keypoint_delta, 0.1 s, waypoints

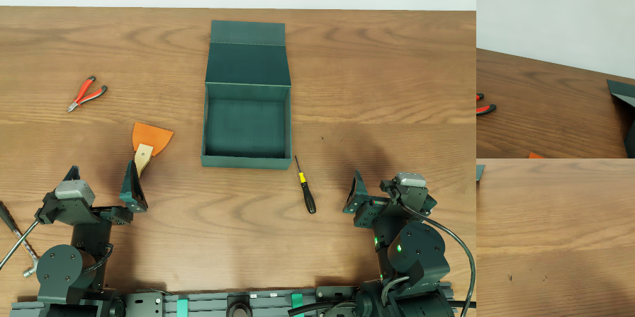R 288 618 170, 7 36 93, 100 4 -9, 92. L -214 586 171, -2 9 100, 98 -17 3, 99. Camera 785, 3 95 32, 100 -4 0

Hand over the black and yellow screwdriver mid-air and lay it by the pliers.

R485473496505530484481524495
